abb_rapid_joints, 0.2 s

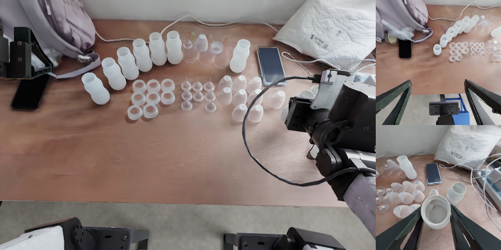R joints -8 61 28 -1 -1 0, 327 -274 130, 82 -10 -56, -12 -99 0, 47. L joints 14 77 97 -84 7 11, 273 277 304, 46 -1 -89, 1 -100 2, 98. Camera 50 -10 564, 43 2 -90, 4 -100 -1
T_ROB_R: MoveAbsJ [-8.4,61.1,27.6,-0.7,-1.2,-0.5], vmax, fine, tool0;
T_ROB_R: g_MoveTo 47.0;
T_ROB_L: MoveAbsJ [13.8,77.0,97.4,-83.9,7.1,11.3], vmax, fine, tool0;
T_ROB_L: g_MoveTo 98.2;

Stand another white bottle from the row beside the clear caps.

T_ROB_R: MoveAbsJ [-9.1,63.1,24.7,3.0,0.2,0.6], vmax, fine, tool0;
T_ROB_R: g_MoveTo 18.1;
